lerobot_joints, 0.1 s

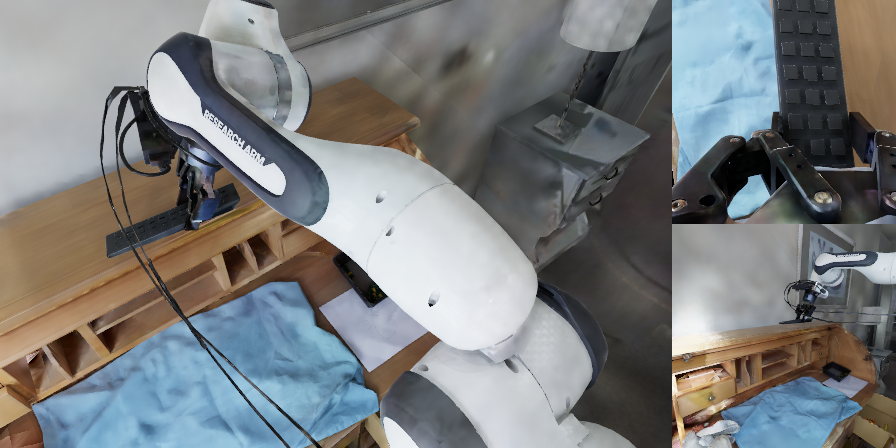R joints 1 24 -3 -61 25 93 101, 705 103 666, 12 41 -91, 98 -20 4, 54. Camera 170 206 1171, 54 -41 -74, -61 -80 0
{"j1.pos": 1.5, "j2.pos": 24.0, "j3.pos": -2.6, "j4.pos": -61.5, "j5.pos": 25.4, "j6.pos": 92.6, "j7.pos": 101.1, "grip.pos": 60}

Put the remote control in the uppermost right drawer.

{"j1.pos": 1.2, "j2.pos": 21.7, "j3.pos": -2.8, "j4.pos": -63.5, "j5.pos": 25.2, "j6.pos": 92.7, "j7.pos": 99.8, "grip.pos": 16}
